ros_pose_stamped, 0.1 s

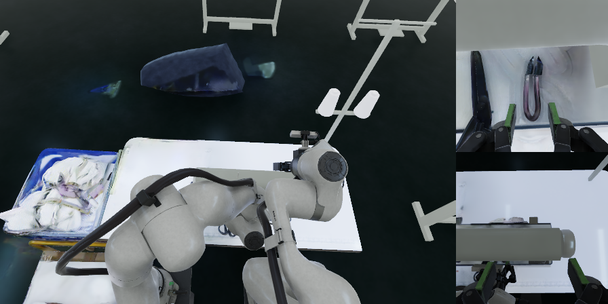R 353 -283 399, 49 1 -87, 0 -100 -1, 90. L 311 -154 44, 58 -2 -81, -5 -100 0, 45. Camera -98 -36 1197, 54 -2 -84, 0 -100 2
right_pose: {position: {x: 0.3528, y: -0.2828, z: 0.3985}, orientation: {x: -0.968, y: 0.000, z: -0.251, w: 0.003}}
right_gripper: {position: 0.0904}
left_pose: {position: {x: 0.3109, y: -0.1535, z: 0.0441}, orientation: {x: 0.952, y: -0.022, z: 0.305, w: 0.005}}
left_gripper: {position: 0.0450}

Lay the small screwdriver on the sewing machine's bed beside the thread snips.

right_gripper: {position: 0.0905}
left_pose: {position: {x: 0.3051, y: -0.1464, z: 0.0544}, orientation: {x: 0.952, y: -0.022, z: 0.305, w: 0.004}}
